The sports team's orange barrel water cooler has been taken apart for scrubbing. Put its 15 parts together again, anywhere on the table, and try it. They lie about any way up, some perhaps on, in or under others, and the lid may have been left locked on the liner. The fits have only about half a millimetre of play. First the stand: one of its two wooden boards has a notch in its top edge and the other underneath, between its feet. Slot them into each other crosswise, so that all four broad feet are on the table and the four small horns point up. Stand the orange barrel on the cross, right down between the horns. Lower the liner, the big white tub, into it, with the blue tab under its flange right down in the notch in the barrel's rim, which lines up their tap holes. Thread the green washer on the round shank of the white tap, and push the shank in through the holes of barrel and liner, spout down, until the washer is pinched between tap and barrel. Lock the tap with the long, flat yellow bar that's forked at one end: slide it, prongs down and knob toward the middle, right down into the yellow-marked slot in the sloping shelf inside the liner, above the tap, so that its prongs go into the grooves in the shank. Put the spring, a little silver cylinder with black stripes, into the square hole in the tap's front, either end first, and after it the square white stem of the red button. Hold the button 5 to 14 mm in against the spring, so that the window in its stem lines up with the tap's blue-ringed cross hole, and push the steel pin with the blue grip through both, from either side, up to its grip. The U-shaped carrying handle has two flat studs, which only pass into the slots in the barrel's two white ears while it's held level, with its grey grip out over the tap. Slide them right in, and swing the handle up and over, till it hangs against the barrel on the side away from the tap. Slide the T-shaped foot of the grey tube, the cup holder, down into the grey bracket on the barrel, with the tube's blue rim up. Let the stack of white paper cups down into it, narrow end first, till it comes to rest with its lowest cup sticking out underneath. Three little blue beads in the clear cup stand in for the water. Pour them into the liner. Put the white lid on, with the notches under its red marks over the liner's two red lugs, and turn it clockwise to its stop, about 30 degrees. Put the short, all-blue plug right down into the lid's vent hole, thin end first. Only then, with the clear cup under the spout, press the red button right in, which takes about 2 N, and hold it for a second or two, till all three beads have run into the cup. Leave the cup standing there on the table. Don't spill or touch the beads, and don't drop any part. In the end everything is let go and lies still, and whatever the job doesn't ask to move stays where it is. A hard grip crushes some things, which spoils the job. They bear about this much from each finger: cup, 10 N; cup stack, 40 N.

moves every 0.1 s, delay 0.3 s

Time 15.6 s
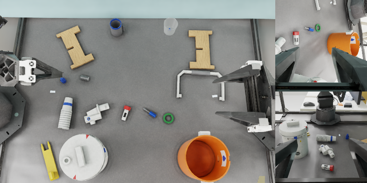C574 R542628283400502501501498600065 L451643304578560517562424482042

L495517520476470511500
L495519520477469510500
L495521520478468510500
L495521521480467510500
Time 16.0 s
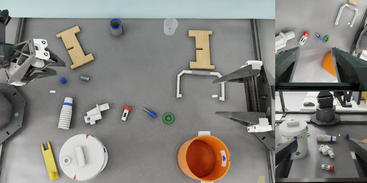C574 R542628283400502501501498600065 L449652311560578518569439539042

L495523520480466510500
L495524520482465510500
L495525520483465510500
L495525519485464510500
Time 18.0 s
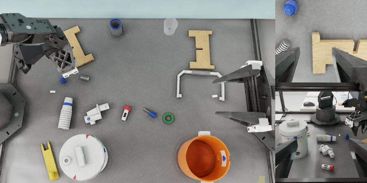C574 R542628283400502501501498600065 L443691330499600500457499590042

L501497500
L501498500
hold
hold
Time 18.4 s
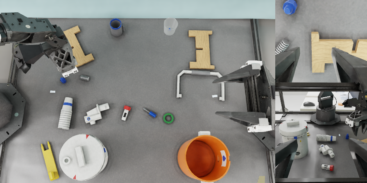C574 R542628283400502501501498600065 L443690330500600500457499590042

hold
L499512500500501500489
L498524498500501500489
L496531497499501501494
L494530496
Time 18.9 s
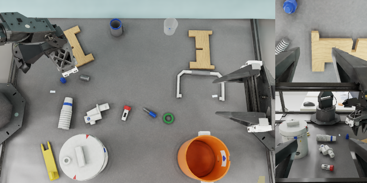C574 R542628283400502501501498600065 L443690330501600501457499590037

L494523496499501502500
L494518496
L494512497498501503500
L495509496498501503500
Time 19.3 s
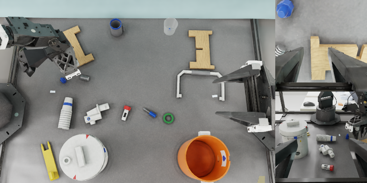C574 R542628283400502501501498600065 L444698331502600502457499590031

L494507496498501503500
L494507496
L495507496
L495507497
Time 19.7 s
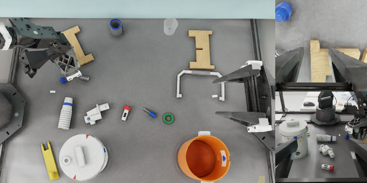C574 R542628283400502501501498600065 L444700331502600502457499590031

L495507496
L494507496
L495507497
L495507497
L495507496
L495507496
L495507496
L496496498499501502500
L497484498499501501500
L500476499500500500500
L502473501
L502482501
L501492500
L500498500
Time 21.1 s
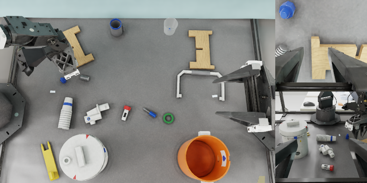C574 R542628283400502501501498600065 L443693330501600501457499590031

hold
hold
L498497499500501501510
L495496497499502502510
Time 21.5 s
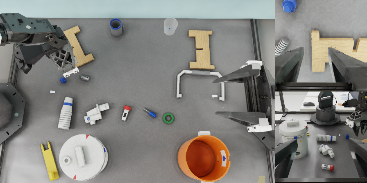C574 R542628283400502501501498600065 L443691330501600501457499590031

L496496498499501501506
L498498499
hold
hold
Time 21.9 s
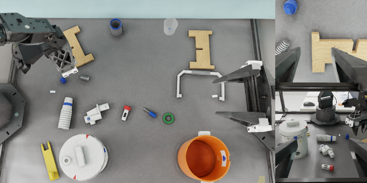C574 R542628283400502501501498600065 L442690330500600500457500590040

hold
L500512500500501500490
L500525500500501500490
L498531499500501501494
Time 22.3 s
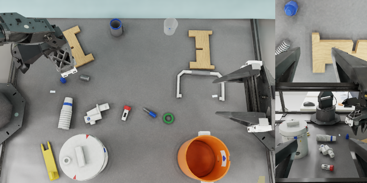C574 R542628283400502501501498600065 L442690330500600500458500591039

L496531498
L495524497
L495518497
L495512496
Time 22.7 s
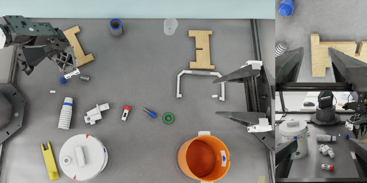C574 R542628283400502501501498600065 L443697331501600501458499591031

L494509496
L494507496
L495507497
L495507496
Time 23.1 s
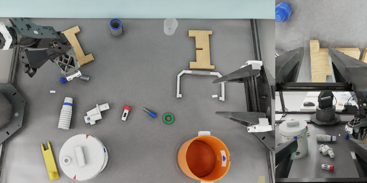C574 R542628283400502501501498600065 L444700331502600502458499591031

L495507496
L495507497
L495506496
L495507497
L495507496
L495507496
L495507496
L495507496
L495506497
L495507496
L496495497
L497484498500500501500
L498476499
L503471502502500498500
L503480502
L503490502
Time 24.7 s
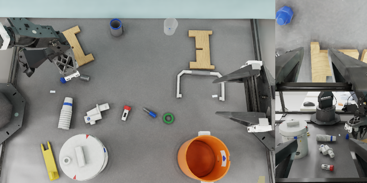C574 R542628283400502501501498600065 L442696330500600501458499591031

L503496501
L502497501
L502497501
L502497501
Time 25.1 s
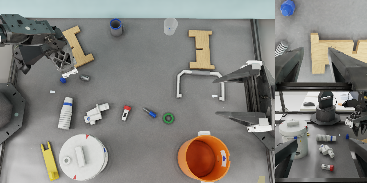C574 R542628283400502501501498600065 L443692330501600502458499591031

L501498501
hold
hold
hold
hold
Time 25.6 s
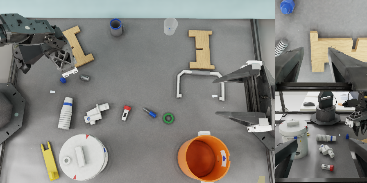C574 R542628283400502501501498600065 L443691331501600502459499591031

L498498498498500501510
L496496497497500502510
L497497497498500501506
L498499499
hold
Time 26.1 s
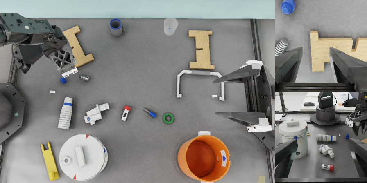C574 R542628283400502501501498600065 L442691330500600501458499591040

hold
hold
hold
hold
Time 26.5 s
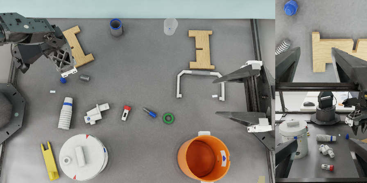C574 R542628283400502501501498600065 L442690330500600500458500591040

hold
L499512499500500501490
L499525499500500501490
L498531497499500501494
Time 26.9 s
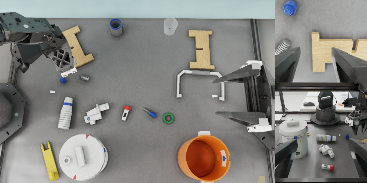C574 R542628283400502501501498600065 L442690330500600500458500591039

L497530497
L497522497
L496517497
L496512497
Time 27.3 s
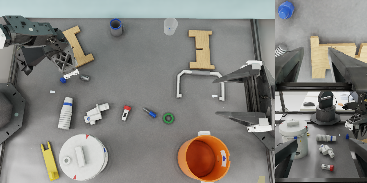C574 R542628283400502501501498600065 L443697330501600501458500591031

L496508497
L496506497
L496505497
L495505496
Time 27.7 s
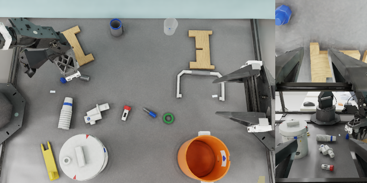C574 R542628283400502501501498600065 L443700330502600501458500591031

L496505497
L497504498
L498502498
L499502499
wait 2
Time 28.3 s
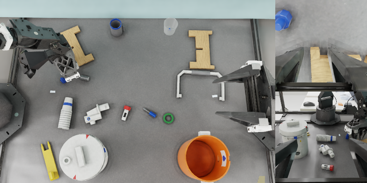C574 R542628283400502501501498600065 L442701330500600500458500591031

hold
L500500500500500500469
L500500500500500500469
L500500500500500500483
L500500500500500500489
L500500500501500500489
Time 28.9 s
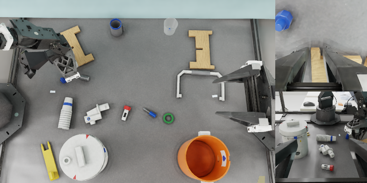C574 R542628283400502501501498600065 L442702330500600500458500591012

L500500500500500500489
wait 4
L499484501501503502490
L497468502502506504490
L494452506506517511490
L493442510510527516490
L493445514512533520490
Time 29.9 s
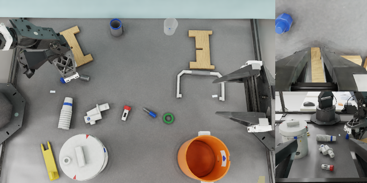C574 R542628283400502501501498600065 L439696330494600500462498593012

L495450518514534521490
L499460521515534521490
L503466523515534521490
L509475524516534521490
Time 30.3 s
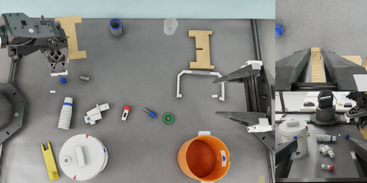C574 R542628283400502501501498600065 L436682333475596516497483598012

L514482525517534521490
L522489524518534520490
L528492522519534520490
L534497518520535519490
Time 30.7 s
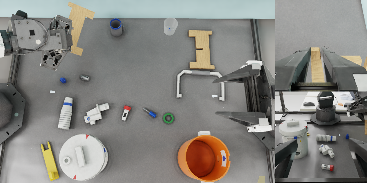C574 R542628283400502501501498600065 L437674341464579549548471583012

L540501515520535519490
L546503509521536518490
L551504504522535517490
L556504495522535515490
